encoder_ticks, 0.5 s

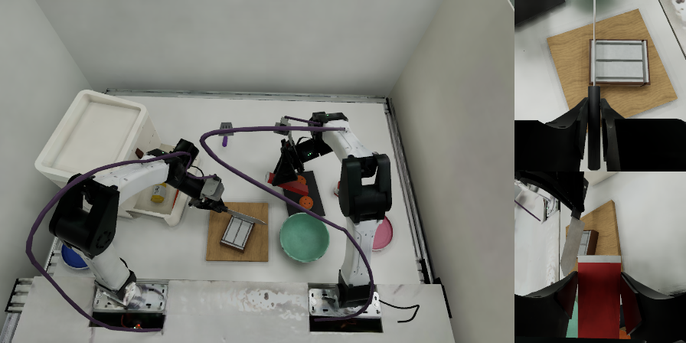R joints 10 125 97 -75 -66 -60, 336 -103 138, -24 88 -41, 78 -8 -62, 50. L joints -23 103 64 -45 57 82, 249 62 94, -28 -80 -53, -95 32 2, 14. Camera -89 -42 963, 47 0 -88, 3 -100 2
2160,3466,3156,1200,1298,1360,50,1785,3223,2773,1540,2699,2986,14

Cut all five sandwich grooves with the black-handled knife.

2160,3465,3156,1200,1298,1360,35,1785,3239,2772,1556,2695,3000,0
